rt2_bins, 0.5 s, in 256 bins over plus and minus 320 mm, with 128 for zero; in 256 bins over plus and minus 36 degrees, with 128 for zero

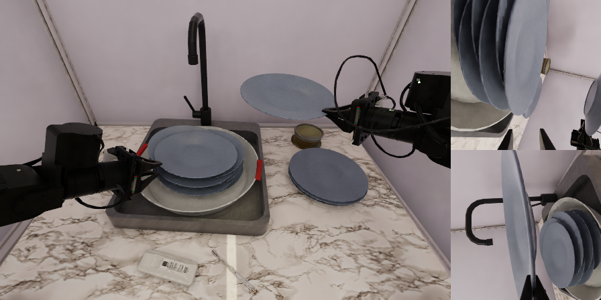R 384 -244 297, 72 66 -22, -15 -16 -98, 3. L 298 160 188, 67 -58 -47, 40 -25 88, 23. Camera -79 1 563, 77 -1 -64, 0 -100 2

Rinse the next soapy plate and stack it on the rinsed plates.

0 114 81 109 125 130 96 255 128 128 120 129 127 129 190
